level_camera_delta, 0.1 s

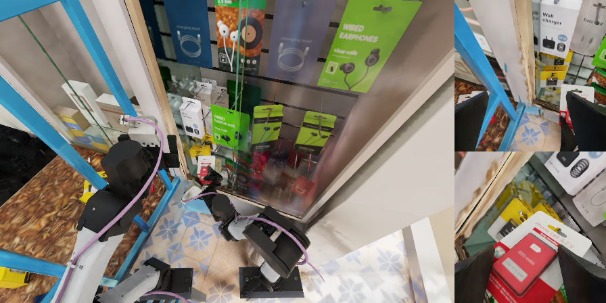R -117 671 424, -52 -15 84, 70 -63 32, 71. L -213 442 376, -3 18 98, 100 7 1, 87. Camera 866, -2 78 62, 100 3 0

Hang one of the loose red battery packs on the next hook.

R501528507496498493459 L500498498500500500501
